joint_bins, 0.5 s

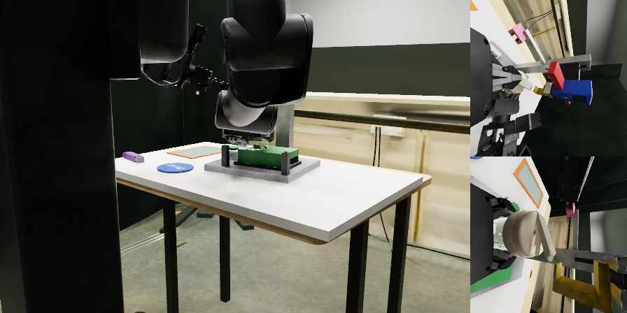R joints 14 -25 45 -101 -13 -1 -24, 323 -14 93, 85 38 -35, 41 -91 0, 71. L joints 2 60 -55 -134 32 10 21, 290 35 216, 66 -65 -38, -70 -71 0, 0. Camera -553 -718 276, 73 65 -21, 67 -75 0

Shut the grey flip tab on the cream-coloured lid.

128 128 128 128 128 128 128 134 115 97 126 146 122 141 122 0
